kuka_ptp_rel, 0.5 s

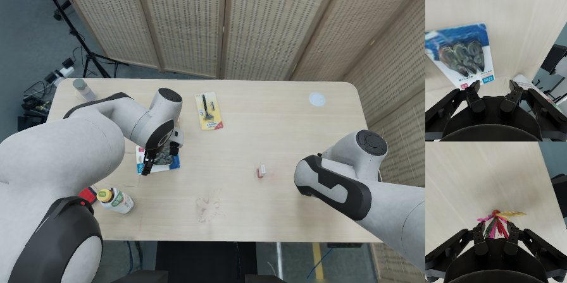R joints -13 6 -1 -148 0 153 60, 435 -357 82, 0 0 -100, -88 48 0, 54. L joints -3 24 -7 -121 23 117 19, 464 237 61, -36 37 -86, -93 -9 35, 73. Camera 224 -4 882, 38 0 -92, 4 -100 1

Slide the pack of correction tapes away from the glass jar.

R: PTP_REL {A1 -0.02, A2 -3.43, A3 0.01, A4 0.19, A5 -0.17, A6 -3.59, A7 0.08}
R: GRIP(84.6)
L: GRIP(73.3)
